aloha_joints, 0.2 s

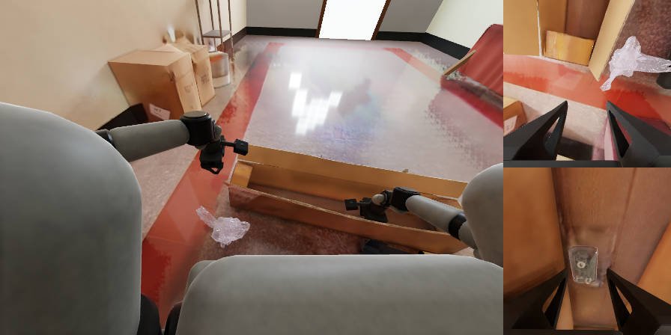R joints -13 55 -30 -77 -25 11 -59, 426 -420 42, -3 1 -100, 97 -22 -4, 62. L joints -51 55 -59 -119 -17 51 -67, 503 178 301, 17 1 -98, -98 0 -17, 63. Torso joints 11. Base. Camera 63 60 732, 70 -1 -71, 0 -100 0
[-0.882, 0.969, -1.024, -2.085, -0.305, 0.893, -1.171, 0.70, -0.234, 0.961, -0.526, -1.349, -0.429, 0.194, -1.021, 0.69, 0.011, 0.000, 0.000, 0.000]

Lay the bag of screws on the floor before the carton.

[-0.882, 0.969, -1.024, -2.085, -0.305, 0.893, -1.171, 0.70, -0.232, 0.939, -0.523, -1.327, -0.445, 0.184, -1.018, 0.70, 0.011, 0.000, 0.000, 0.000]
